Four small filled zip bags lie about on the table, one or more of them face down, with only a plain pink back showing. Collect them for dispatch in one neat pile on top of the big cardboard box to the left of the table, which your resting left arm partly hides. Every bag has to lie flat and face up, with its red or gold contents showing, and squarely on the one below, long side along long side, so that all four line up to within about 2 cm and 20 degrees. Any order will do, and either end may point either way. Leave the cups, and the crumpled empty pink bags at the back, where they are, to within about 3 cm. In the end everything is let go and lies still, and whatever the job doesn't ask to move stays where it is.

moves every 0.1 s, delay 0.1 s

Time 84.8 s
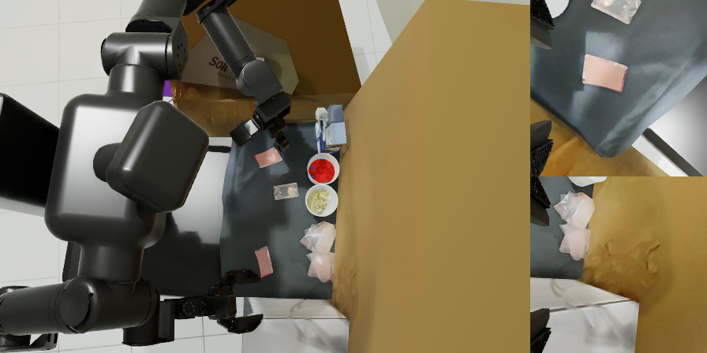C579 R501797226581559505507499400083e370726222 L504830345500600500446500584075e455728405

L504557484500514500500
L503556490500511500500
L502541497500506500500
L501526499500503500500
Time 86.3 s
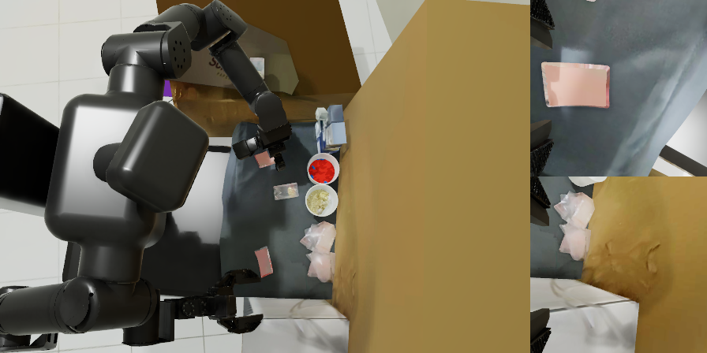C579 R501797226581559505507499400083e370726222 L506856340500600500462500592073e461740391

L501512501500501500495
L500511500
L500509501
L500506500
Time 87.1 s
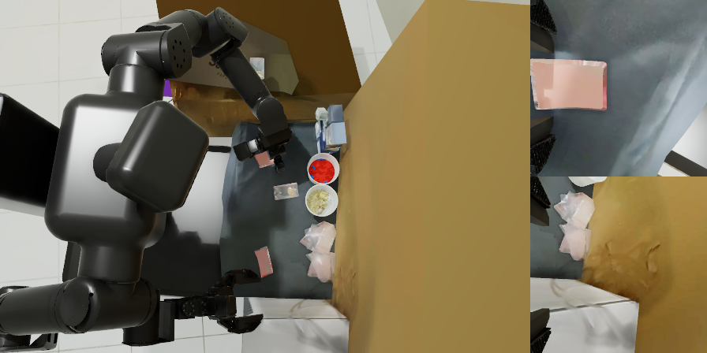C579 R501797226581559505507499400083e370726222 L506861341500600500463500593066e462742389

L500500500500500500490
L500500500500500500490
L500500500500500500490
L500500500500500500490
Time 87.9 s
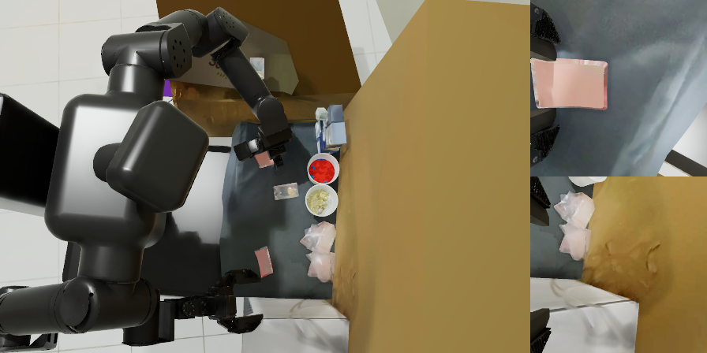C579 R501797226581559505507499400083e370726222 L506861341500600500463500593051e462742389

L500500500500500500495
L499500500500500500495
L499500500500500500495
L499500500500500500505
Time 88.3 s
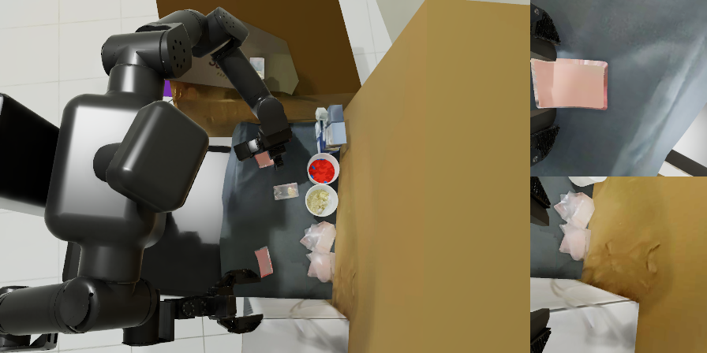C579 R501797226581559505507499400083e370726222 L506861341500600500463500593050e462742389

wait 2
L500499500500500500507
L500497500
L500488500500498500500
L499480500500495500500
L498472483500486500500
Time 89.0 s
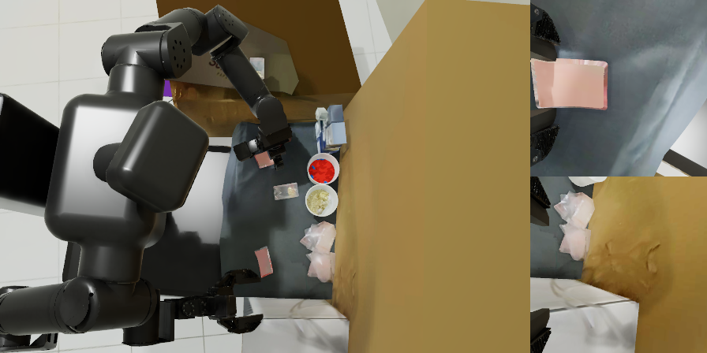C579 R501797226581559505507499400083e370726222 L506857340500600500460500592050e460742389

L495468465500478500500
L491476445498475500500
L489486439498475500500
L489494437499475501500
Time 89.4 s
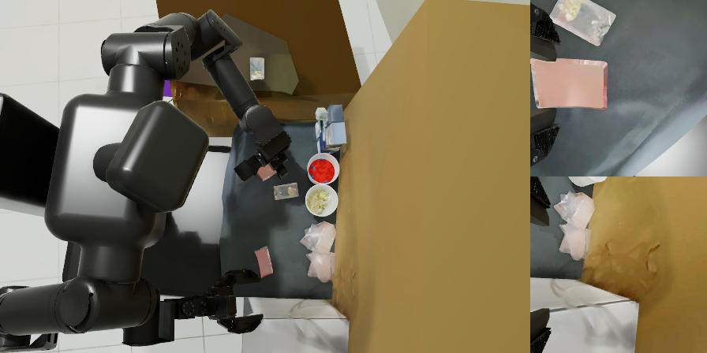C579 R501797226581559505507499400083e370726222 L504847323501600501432500573050e455748382

L489497436499476501500
L490501437499476500500
L488503438499476500500
L488509439499476501500
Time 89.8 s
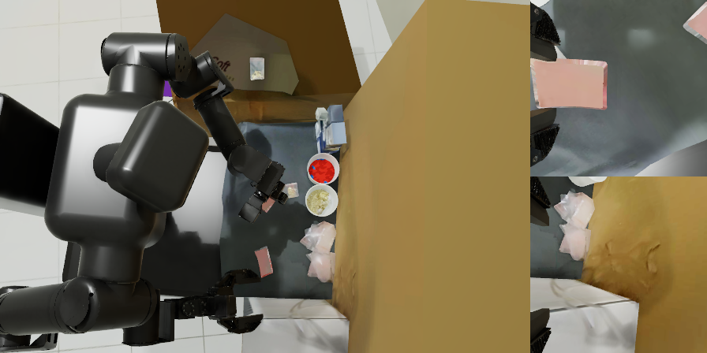C579 R501797226581559505507499400083e370726222 L502847299502600500411501545050e451757360

L489515440499476501500
L492528464500485501500
L494538486500493502500e510498473
L497529502501497502500e514498492
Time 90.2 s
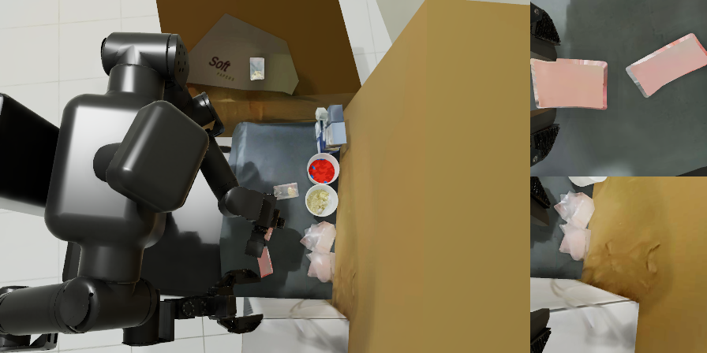C579 R501797226581559505507499400083e370726222 L498858283500600499403500523051e449760340

L502510501
L503501498500500500516
L500501500500500500516
L501500499500500500513
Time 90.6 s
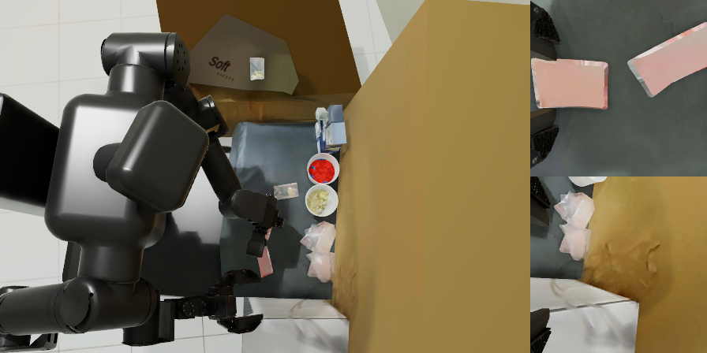C579 R501797226581559505507499400083e370726222 L499860283500600500403500523060e452759338

L500500499500500500506
hold
hold
hold
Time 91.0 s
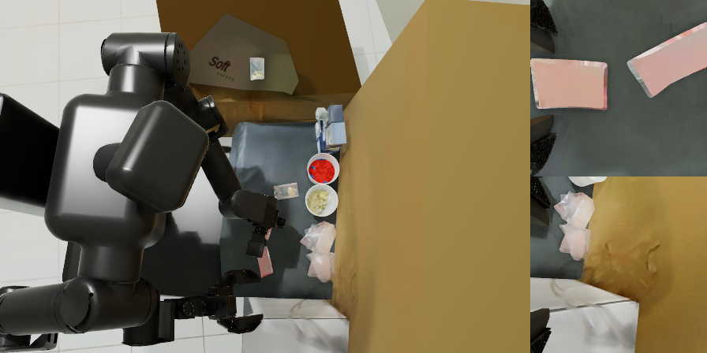C579 R501797226581559505507499400083e370726222 L499860283500600500403500523066e452759340

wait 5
L501492500500503500508
L501483500500507500508
L508471508500517499507
L513463515500525499500
L523466526500529499500e535487555
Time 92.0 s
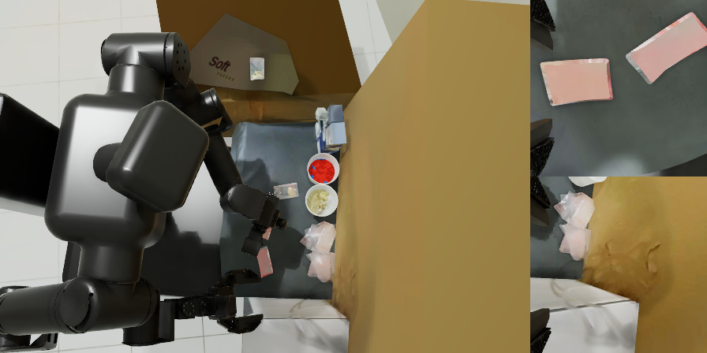C579 R501797226581559505507499400083e370726222 L500850286499600500410499543073e457758349

L528472531499530499500e538481554
L532480538500531499500
L532484539500531499500
L530493536500530499500
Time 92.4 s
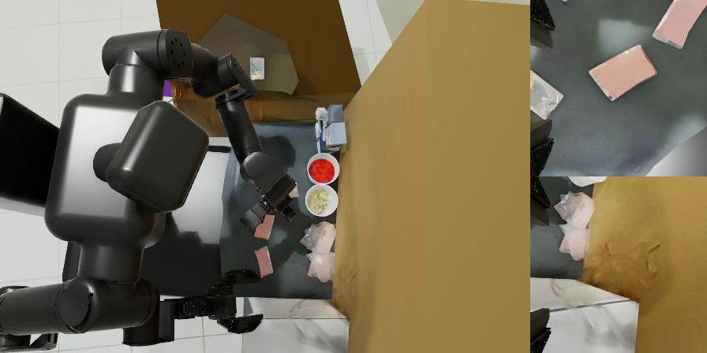C579 R501797226581559505507499400083e370726222 L510842299499600499437500578074e469751367

L529500534501529499500
L520519526501528499500
L516533520501527499500
L506532512501519500500
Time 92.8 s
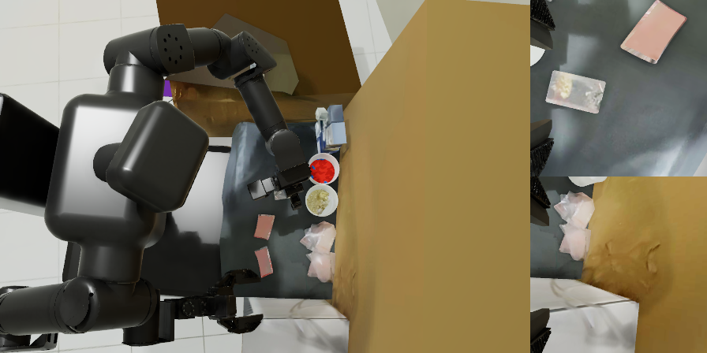C579 R501797226581559505507499400083e370726222 L518848309500600499473501596074e478744373

L503523505501511500500
L500511501501505500500
L499504501
L501500500
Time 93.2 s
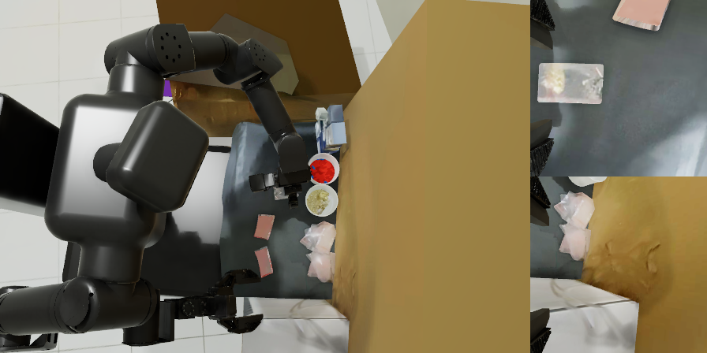C579 R501797226581559505507499400083e370726222 L519854310500600500483500598074e482743370

hold
hold
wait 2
L500504499500500500495
L500508499500500500495
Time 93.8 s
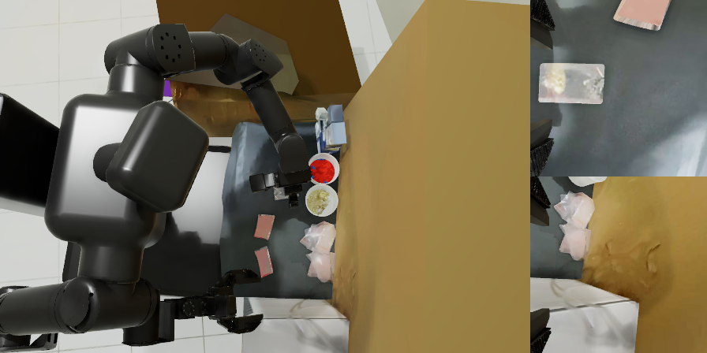C579 R501797226581559505507499400083e370726222 L519855310500600500483500598073e482743369

L500511499500501500495
L501512499500501500492
L501510500500500500494
L501509500
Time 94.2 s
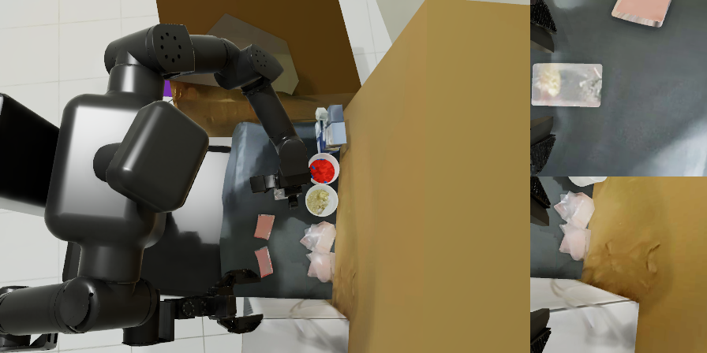C579 R501797226581559505507499400083e370726222 L520859309500600500483500599066e482744366

L500507500
L499506500
L500503500500500500495
L499501500500500500495
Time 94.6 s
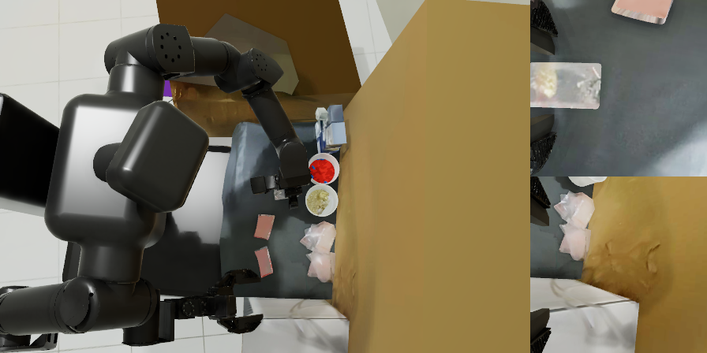C579 R501797226581559505507499400083e370726222 L520861310500600500483500599064e482745364

L499500500500500500495
L500500500500500500490
L500500500500500500490
L500500500500500500490
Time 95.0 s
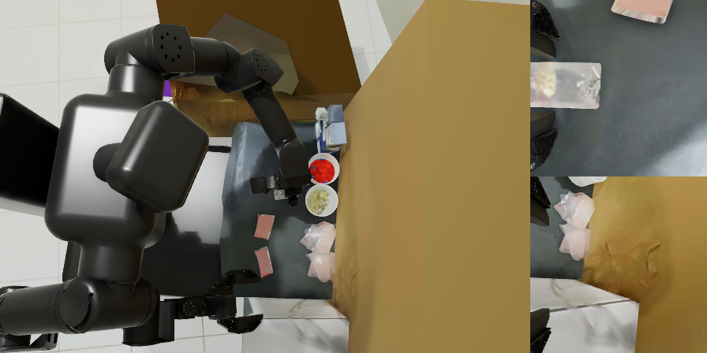C579 R501797226581559505507499400083e370726222 L520861309500600500483500599054e482745364

L499500500500500500490
L499500500500500500490
L499501501500500500490
L500501501500500500490
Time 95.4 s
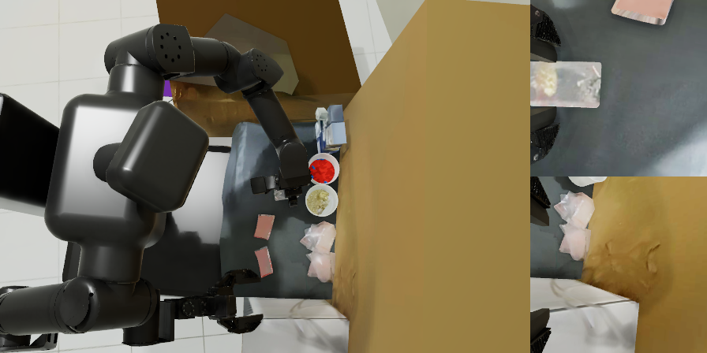C579 R501797226581559505507499400083e370726222 L520861309500600500483500599048e482745364

L500501501500500500495
L499501501500500500495
L499501501500500500495
L499501501500500500505
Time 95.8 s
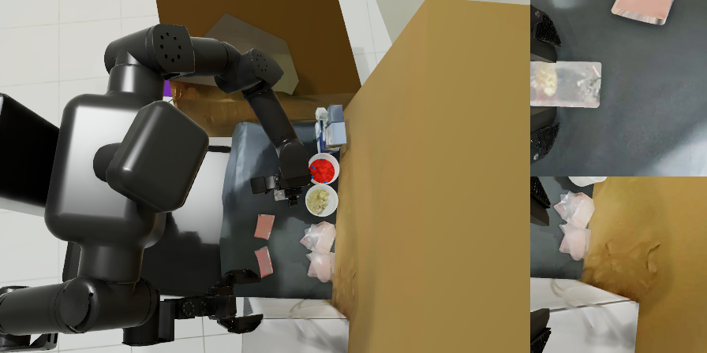C579 R501797226581559505507499400083e370726222 L520861309500600500483500599048e482745364

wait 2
L500500501500500500507
L500498501
Re502497479 L500488501500499500500
Re502496473 L499478501500497500500
L497459509499491500500
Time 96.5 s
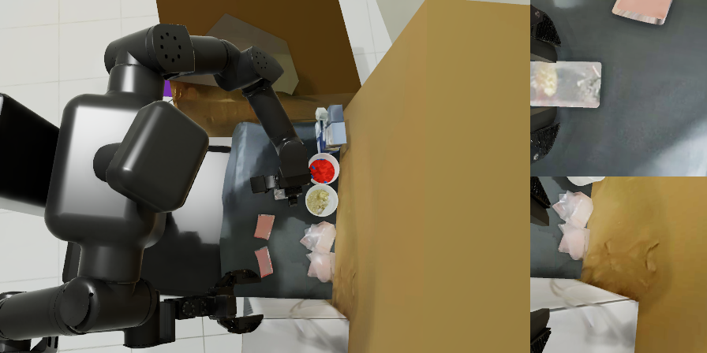C579 R502796225581558505507499400083e371725218 L520856310501600501482500598048e481743369

R499501501 L494446518499486501500
Re503497483 L492444531499482500500
Re503496479 L489447536499480500500
R499506508498496503495 L485453545500479501500
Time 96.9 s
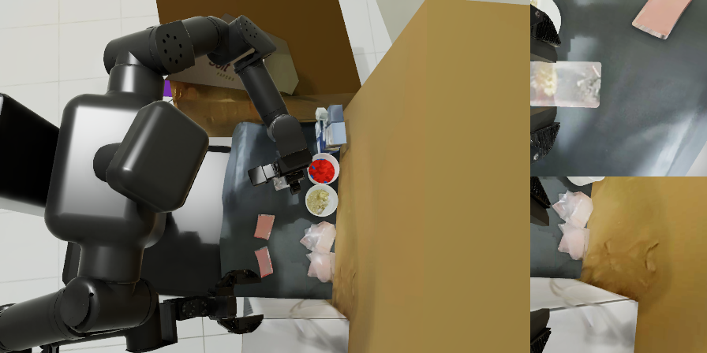C579 R502796225581558505507499400083e373725211 L517835321500600500459500591048e474737386

R498511516496493505495 L485455546499478500500
R501519531492485509495 L485457550500478500500
R501527544489479513494 L483459551500478501500
R504530552488475515500 L484463554500477500500
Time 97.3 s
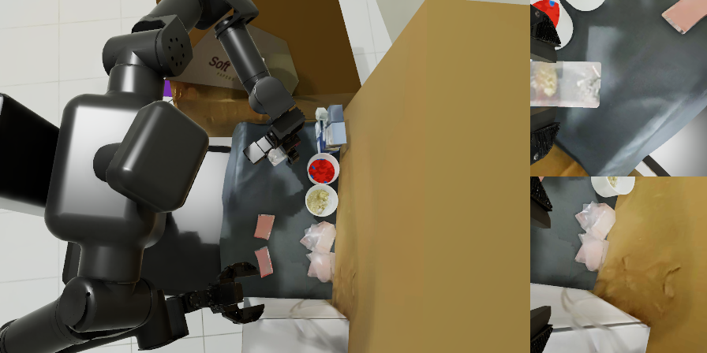C579 R500806236570571512526490404078e383732204 L511818340500600500432500574048e463724404

R504530555487474516500 L483466556500477500500
R505530555487473516500 L481471559501477501500
R505531556487473516500 L482475561501477501500
R505533553486473515500 L481482563501478501500
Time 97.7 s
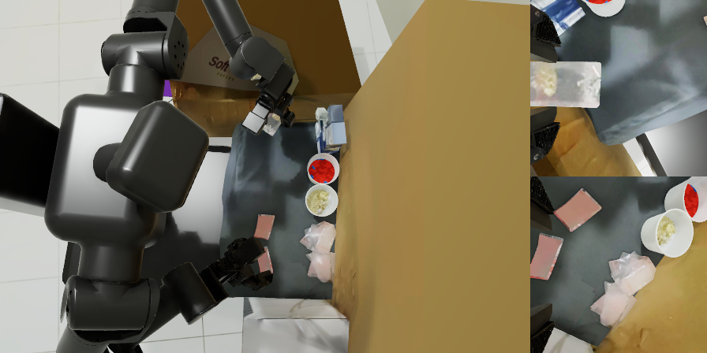C579 R499820257544588518562485423075e413748200 L505806363500600499412501547048e455700416

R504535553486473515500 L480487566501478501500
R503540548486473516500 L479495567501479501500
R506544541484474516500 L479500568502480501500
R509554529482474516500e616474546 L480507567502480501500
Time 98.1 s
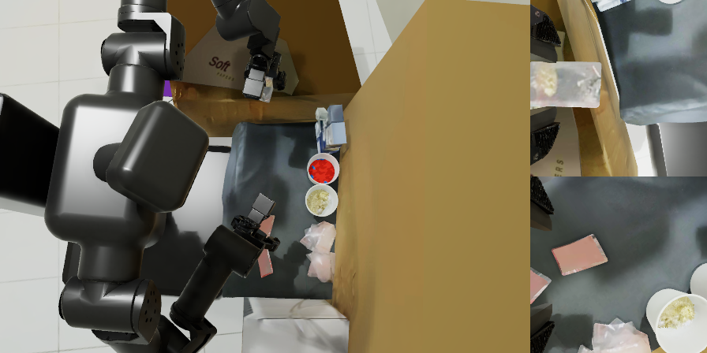C579 R496835278516598515587493452075e451752210 L497804388501600499402501519048e451677419

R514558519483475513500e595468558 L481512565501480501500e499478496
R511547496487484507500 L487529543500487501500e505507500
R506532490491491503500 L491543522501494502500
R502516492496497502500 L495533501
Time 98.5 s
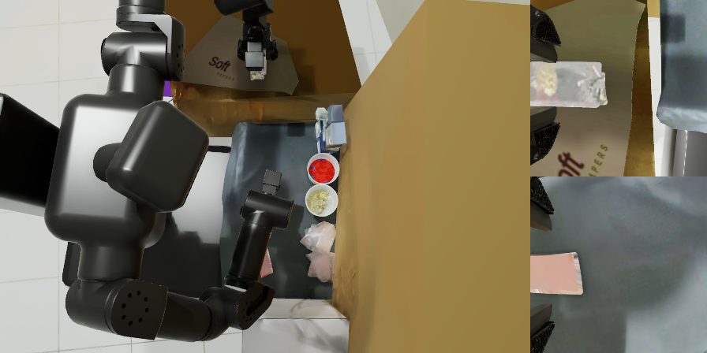C579 R499853283500600501597500476075e477745225 L493814406500600500400500500048e451673419

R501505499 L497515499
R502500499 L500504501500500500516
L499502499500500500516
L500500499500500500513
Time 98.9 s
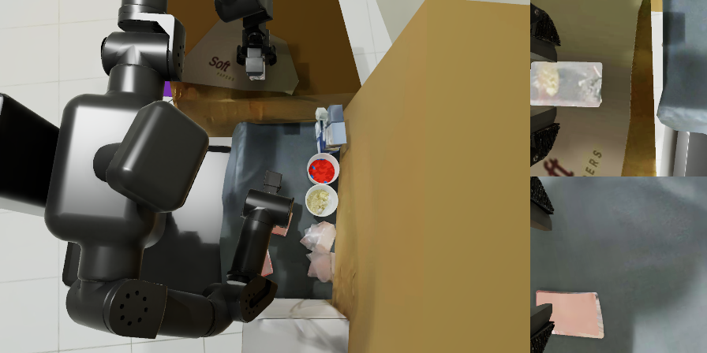C579 R499854284500600500597500477075e479744227 L493818407500600500400500499053e451679419

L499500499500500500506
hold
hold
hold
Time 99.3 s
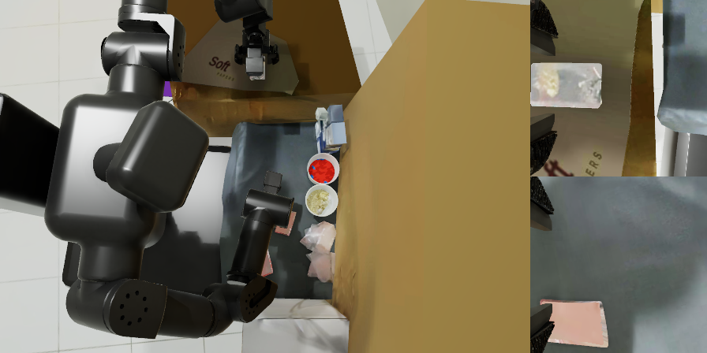C579 R499854283500600500597500477075e479744227 L493818406500600500400500499063e451679419

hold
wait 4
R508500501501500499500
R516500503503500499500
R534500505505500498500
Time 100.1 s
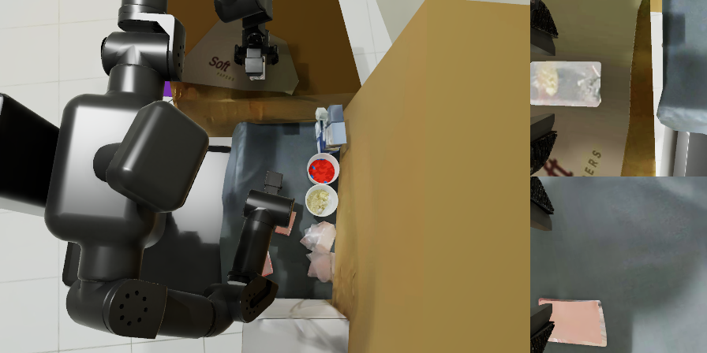C579 R502854284500600503597501477075e480743227 L492818406500600500400500499063e451679419

R546500506507500497500
R541499504506500497500
R527499503504500498500
R512501502
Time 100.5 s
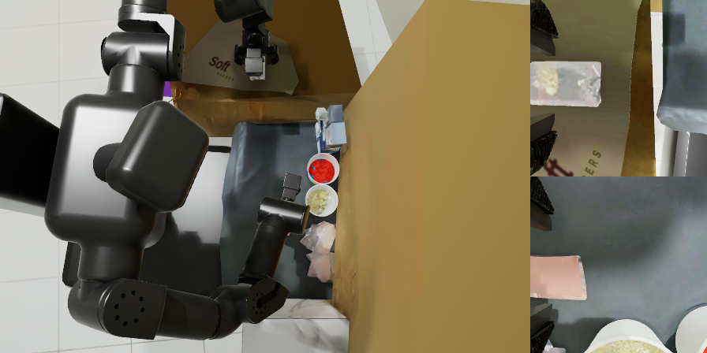C579 R516854286502599511597500476075e484740227 L492818406500600500400500499063e451679419

R504500501
R499500503
R499499502
R499499502
R500500502
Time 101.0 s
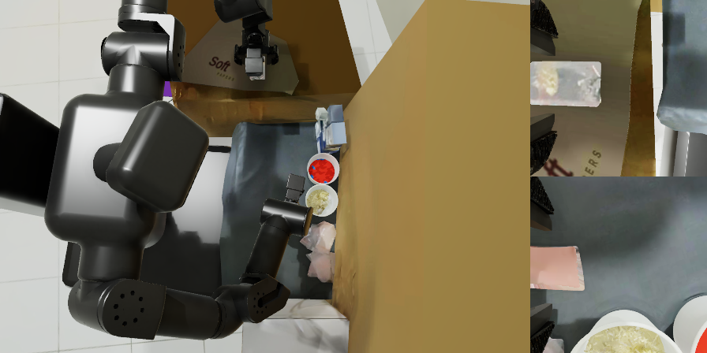C579 R517854286503599512597500476075e484739227 L492818406500600500400500499063e451679419

hold
hold
R500499502
R500503502500501500495 L500494500
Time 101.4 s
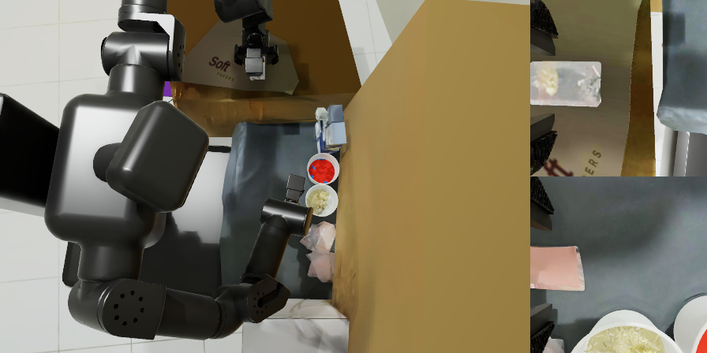C579 R517854286503599511597500476075e484740227 L492818406500600500400500499063e451678419

R501507502500502500495 L500488500
R501511502501502500495 L501475500
R501512501501503500495 L503466499
R500511500 L504471500
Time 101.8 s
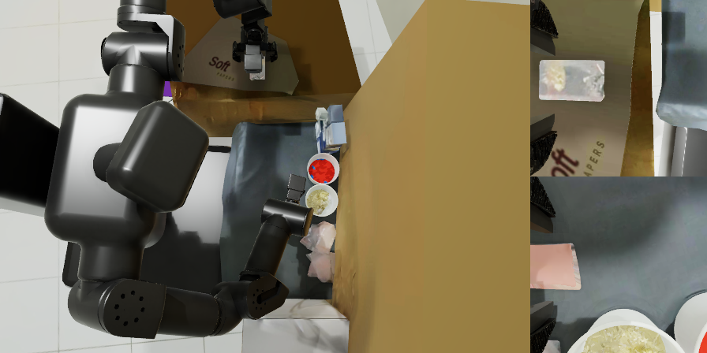C579 R518858286503599512596500473070e483740229 L492809406500600500400500499063e451672419

R499508501 L503480499
R499506501 L502490499
R498506501 L502496499
R498504501500500500495
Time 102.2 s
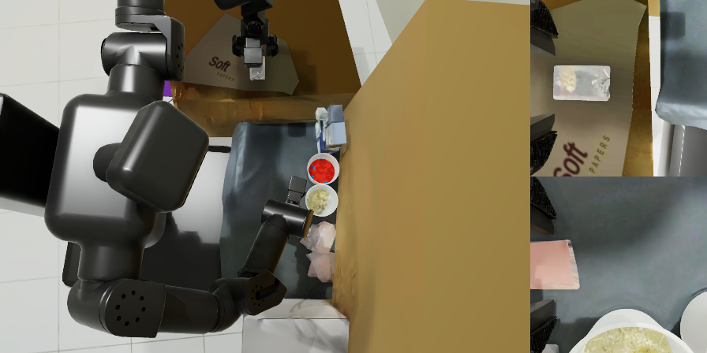C579 R518861286504599512596500472068e482741231 L492804407500600500400500499063e450666417

R498502501500500500495
R499500501500500500495
R500500501500500500490
R500500501500500500490
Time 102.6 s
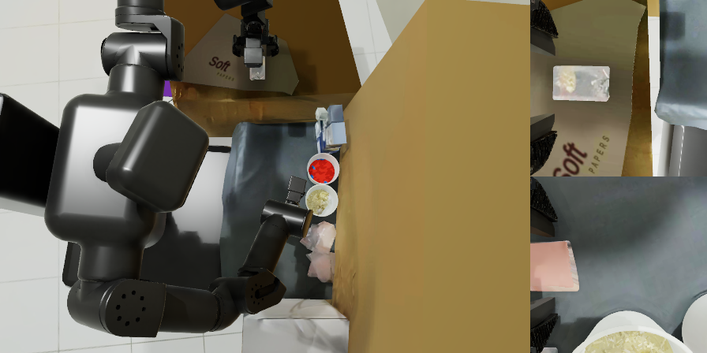C579 R518861286503599512596500472062e482742231 L492804406500600500400500499063e450666417

R499500501500500500490
R499500502500500500490
R500500502500500500490
R500500501500500500490
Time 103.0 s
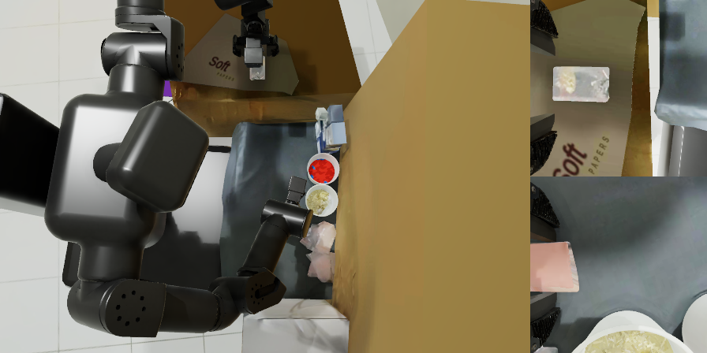C579 R518861287503599512596500472052e482742231 L492804406500600500400500499063e450666417

R501499500500500500490
R501499499500500499492
R500499499500500499495
R499500500500500500495e497502503
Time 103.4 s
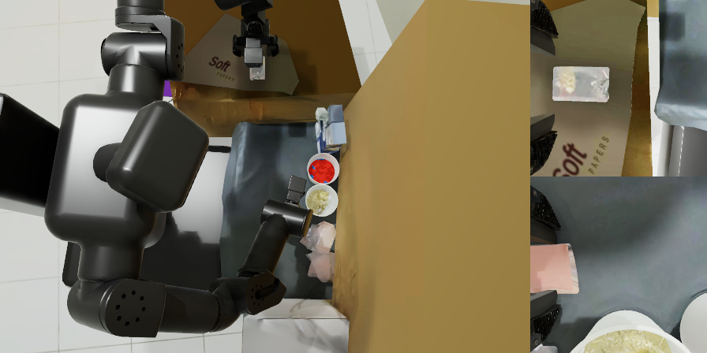C579 R518860286504599512596500473049e482742231 L492804406500600500400500499063e450666417

R499500501500500500505e497502504
R498500501
R498500501
hold
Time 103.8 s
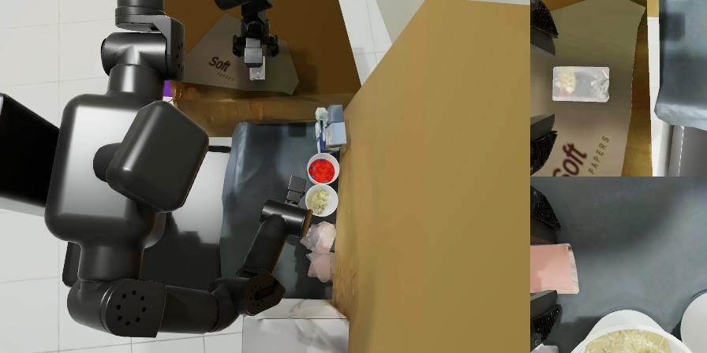C579 R518860287504599512596500473049e482742230 L492804406500600500400500499063e450666417

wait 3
R500498500500500501507
R500497500
R501491500502500499500
R501485501504500499500
R501469502510499498500 L501499491495500500506
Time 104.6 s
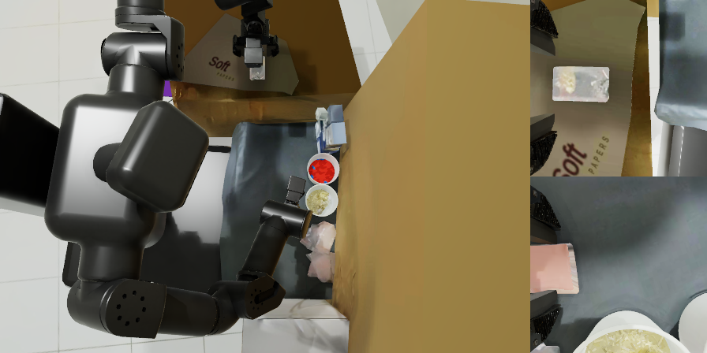C579 R517858286504599514596501472049e482741224 L492804406500600500400500499063e450666417

R502456505515498497500 L502497482491500501506
R501448505519497496500 L506494466483500501505
R498444511522496495500 L509492449476501500500
R494444510523497495500 L511491440471501500500
